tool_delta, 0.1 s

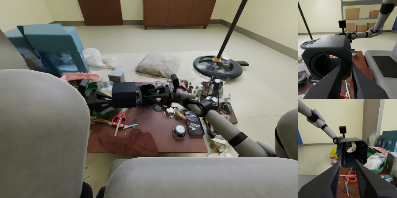R 7 350 368, -98 -17 -8, -9 4 100, 34. L -151 354 329, 100 4 8, 8 3 -100, 19. Base. Camera 578, 0 72 70, 100 -1 0

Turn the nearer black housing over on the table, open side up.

R501497510502504499501 L505497496501505499481
